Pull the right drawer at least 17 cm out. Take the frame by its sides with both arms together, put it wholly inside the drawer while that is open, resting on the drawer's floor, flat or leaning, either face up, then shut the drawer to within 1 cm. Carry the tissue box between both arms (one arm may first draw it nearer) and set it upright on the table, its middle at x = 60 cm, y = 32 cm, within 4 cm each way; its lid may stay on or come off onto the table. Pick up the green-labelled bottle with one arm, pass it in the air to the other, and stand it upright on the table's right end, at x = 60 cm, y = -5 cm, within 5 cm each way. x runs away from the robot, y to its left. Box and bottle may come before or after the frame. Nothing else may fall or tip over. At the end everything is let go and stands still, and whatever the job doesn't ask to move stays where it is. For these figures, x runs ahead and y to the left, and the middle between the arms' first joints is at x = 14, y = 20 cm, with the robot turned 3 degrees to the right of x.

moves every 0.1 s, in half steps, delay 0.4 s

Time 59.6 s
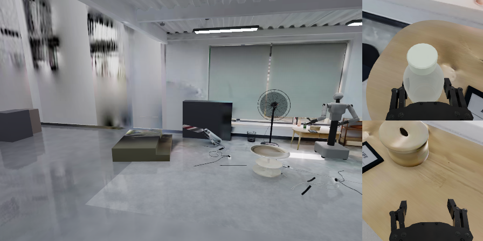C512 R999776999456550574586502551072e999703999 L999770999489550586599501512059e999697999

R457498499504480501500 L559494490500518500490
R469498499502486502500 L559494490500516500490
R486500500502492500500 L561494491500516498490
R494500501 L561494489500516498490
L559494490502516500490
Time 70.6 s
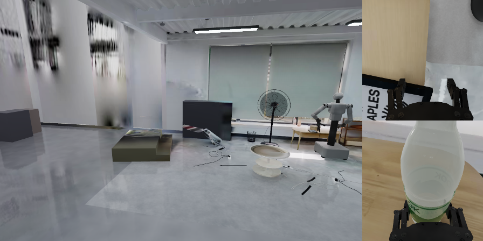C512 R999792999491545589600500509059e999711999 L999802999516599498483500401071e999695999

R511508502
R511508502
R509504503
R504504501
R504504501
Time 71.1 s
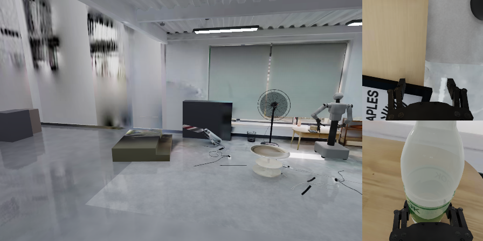C512 R999794999492545589600500509059e999711999 L999802999515599498483500401071e999695999

hold
hold
hold
hold
hold
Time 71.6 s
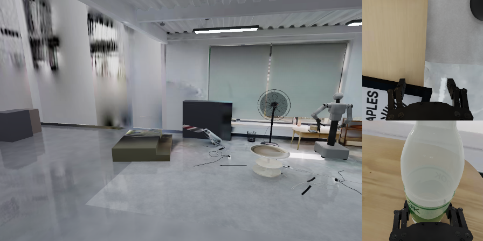C512 R999795999492545589600500509059e999711999 L999802999515599498483500401071e999695999

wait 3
R500500500500500500514 L498498500500500500460
R500500500500500500514 L496498501500500500460
R500498490500500500510 L496500503500500500460
R501496482 L494500501500500500460
R503496459 L494512503500500500472
R506494444 L494526503500500502490
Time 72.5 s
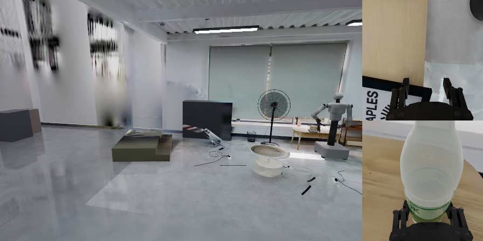C512 R999795999492545589600500509069e999711999 L999802999516599497483500402040e999695999

R507496436496498499500 L492524503
R505496438496496499500 L492518503
R505498438493490497500 L485510507
R507502436489486496500 L485504509
R509502437487486496500 L461502507
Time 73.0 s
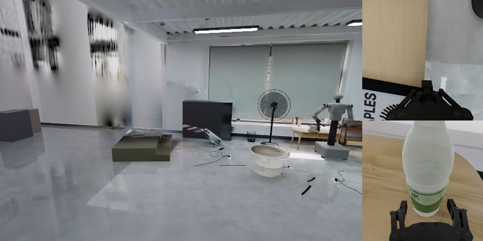C512 R999793999492546589600500509071e999710999 L999806999515599497482500402000e999696999

R507502438487484496500 L438500505
R507502438487484494500 L436500503
R509504437487484494500 L448500505
R505504436487482496500 L447500509
R509504435487484496500 L435500513
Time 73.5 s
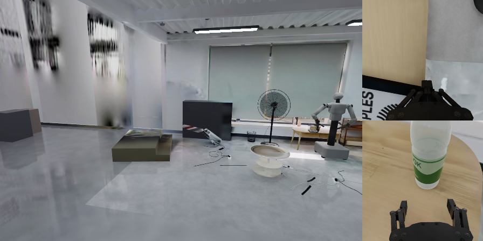C512 R999793999483553583598499521071e999706999 L999807999516599497482500402000e999694999

R509504437487484496500 L430500518
R507504438487484496500 L430500520
R507504438487484494500 L441500521
R507504436485484495500 L449500519
R505512438487484494500 L450500525
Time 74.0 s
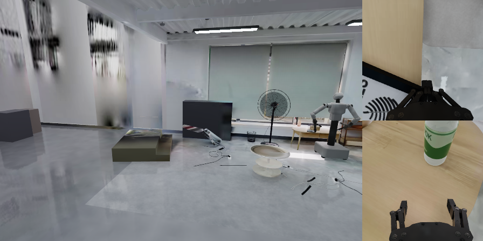C512 R999793999473563573593499536071e999700999 L999807999516599497482500402000e999689999

R502518441487486494500 L440500531
R498528441487488494500 L438498539
R494532442487490494500 L440498541
R494534440486490492500 L450498539
R496534440486490492500 L459498534
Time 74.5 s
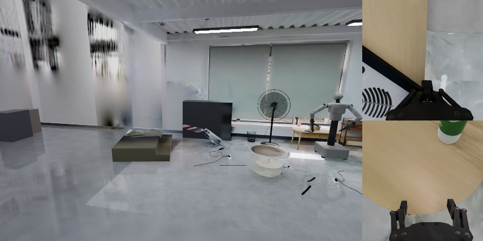C512 R999795999467572561588500548071e999694999 L999807999516599497482500402000e999685999

R496536444489490494500 L458498540
R497540446489492494500 L454498549
R496548456491494495500 L473492529
R494552468 L495488505
R496554478 L500474490
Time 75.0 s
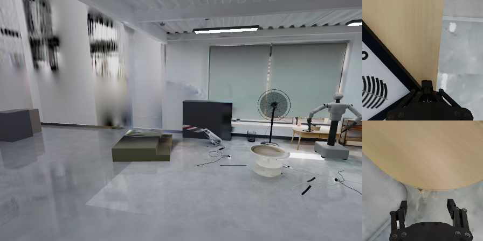C512 R999803999466579551583500555071e999693999 L999807999515599497482499402000e999683999

R497556480 L500460486
R497544484 L503472508502490498500
R498532488 L509492531503482495500
R499516494 L515500548503474493500
R499506496 L518498556503468493500
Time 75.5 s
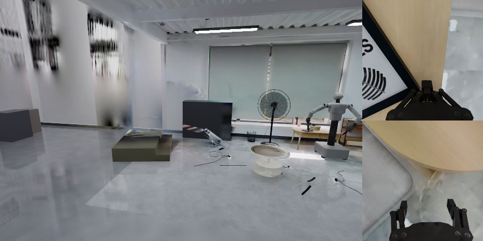C512 R999816999467581547582500558071e999696999 L999802999515599497483500402000e999682999

L516498558505468493500
L518498558505470493500
L518500558505468493500
L521498559505468493500
L518498558505468493500
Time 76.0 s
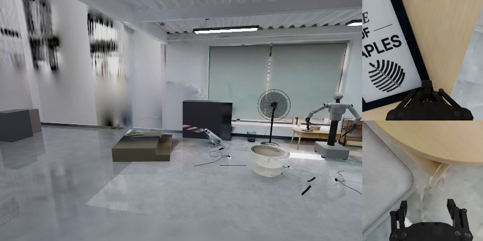C512 R999819999467582547582500557071e999698999 L999801999520598504506502400000e999684999

L519498560505468493500
L516498558503468493500
L518498558505468491500
L519498560505468493500
L518498556503468493500
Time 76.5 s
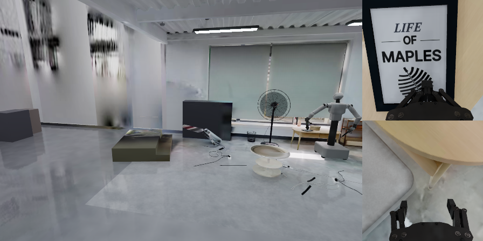C512 R999820999467582547582500557071e999698999 L999802999524596513534504406000e999691999

L521496559505468491500
L516498558505468493500
L518498556505468493500
L518498554505470493500
L510498535501482496500
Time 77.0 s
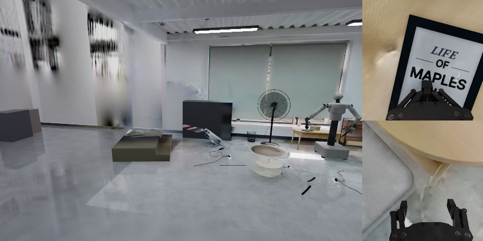C512 R999820999467582547582500558071e999698999 L999801999525594523560504420000e999696999

L509498529501484496500
L507498531501482496500
L511498529501484496500
L506498525501486496500
L505500519502488498500
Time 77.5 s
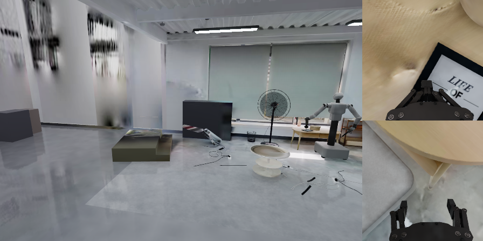C512 R999820999467582547582500558071e999698999 L999801999523592531576503435000e999700999

L503500518502490498500
L504498513502492498500
L500498512502492498500
L502498512500494498500
L502498512500494500500
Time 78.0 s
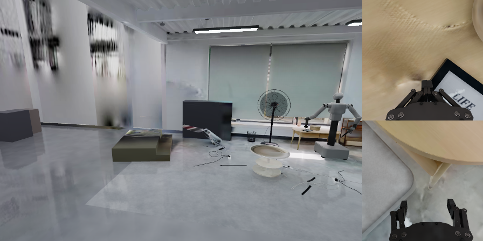C512 R999820999467582547582500558071e999698999 L999802999522591534583501444000e999702999

L502498512502492500500
L503500506
hold
hold
hold
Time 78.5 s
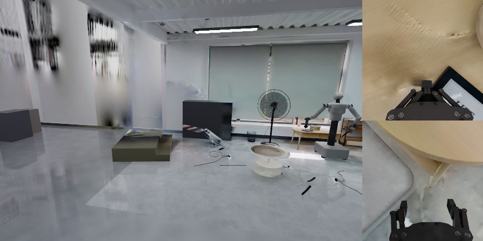C512 R999820999467582547582500558071e999698999 L999801999521591537586501449000e999702999

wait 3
R493508509 L492502503494490501500
R489514518 L487502506490480504500
R484516525 L490496514490478504500
R486516525 L492496514490478504500
R479526532 L495510509496488503500
R475536541 L503522504
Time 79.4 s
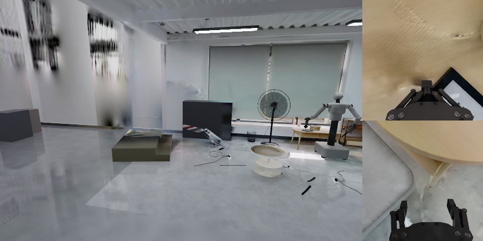C512 R999821999467582547582500558071e999700999 L999802999516592534590500457000e999702999

R473526541 L501524494
R478514536 L505518491
R481506532 L506510489
R481502530 L505504485
R485498521 L513502480494508503500
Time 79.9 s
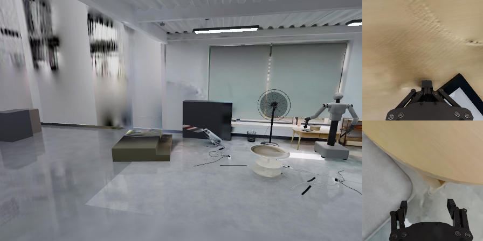C512 R999828999467582547582500558071e999704999 L999805999512594532594500466000e999702999

R490498512 L518502477489516506500
R488496514 L519500478487520506500
R487496517 L517496481487520506500
R479496510 L521498470489516506500
R470494505 L526498461493510505500
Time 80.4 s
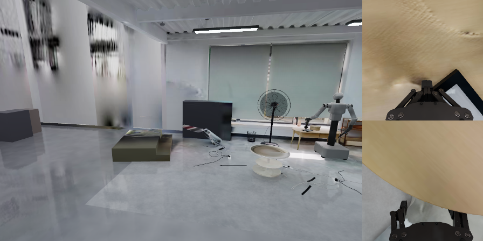C512 R999829999468583546582500557071e999706999 L999807999512596527592500460000e999703999

R465494496 L525500455496506503500
R462494492 L523502455
R467494483 L520502452
R469496473 L521500448
R465496451 L523502443
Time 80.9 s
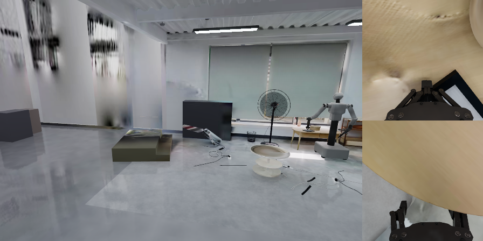C512 R999829999469583546582500557072e999706999 L999807999510598518587500450000e999704999

R462496436 L521502444
R466496455 L512502463
R466496457 L507496491
R468496445 L502488510
R472498454 L502490510
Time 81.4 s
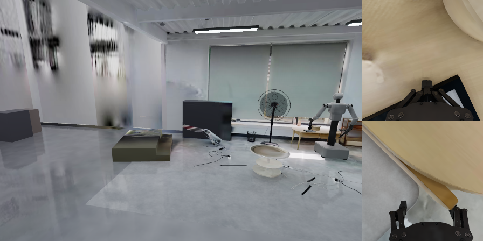C512 R999829999469583547582498557073e999704999 L999807999510598518586501450000e999707999

R471498452 L500476514
R474498442 L499462516
R477500451 L499470518
R477500449 L484488503502512500500
R477498439 L467496487500522500500
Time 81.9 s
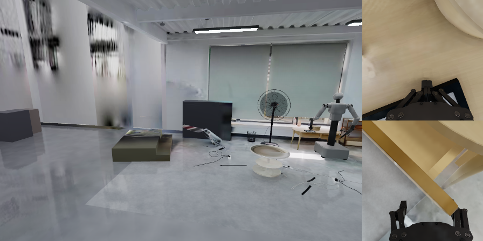C512 R999829999469582548582499557073e999702999 L999805999510598517586500450000e999707999

R479500449 L466500492501516504500
R479500449 L465500488500522502500
R479500439 L458500479500532500500
R480502445 L455500488501520504500
R485502472 L463500484499522504500
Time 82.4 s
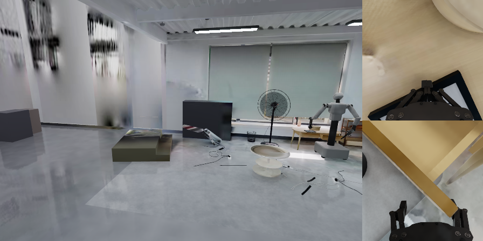C512 R999829999468582547582499557073e999699999 L999801999511598517581500442000e999704999

R491500495 L458498479498534502500
R489500496 L437498478501538504500
R489500496 L439500478501536504500
R491500495 L439502474499536504500
R491500495 L441500474498538502500
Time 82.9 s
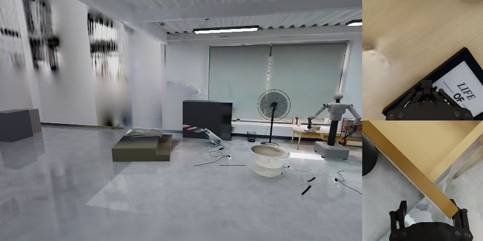C512 R999829999468582547582499557073e999697999 L999801999516598513564500423000e999697999

R491500495 L439498474498536502500
R491500495 L439498476499536504500
R491500495 L439500476499536504500
R491500495 L443500477498534502500
R491500495 L461500486498520502500
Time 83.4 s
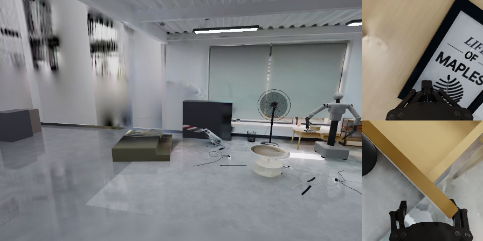C512 R999829999468582547582499557073e999697999 L999801999519598507534501406000e999689999

R491500495 L468498489498518502500
R491500495 L470498489500522502500
R491500495 L463498488500518502500
R491500495 L474498490500514502500
R491500495 L476500490498512502500
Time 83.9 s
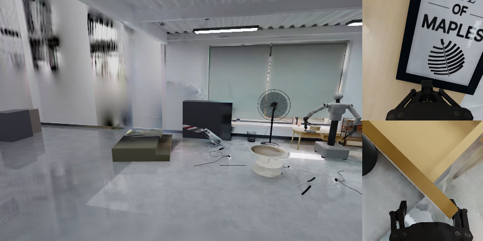C512 R999829999468582547582499557073e999697999 L999801999519598502508500400000e999684999

R491500495 L480500491498510502500
R491500495 L481498495500508502500
R491500495 L485498496500508500500
R491500495 L485500495500508502500
R491500495 L485500495500508502500
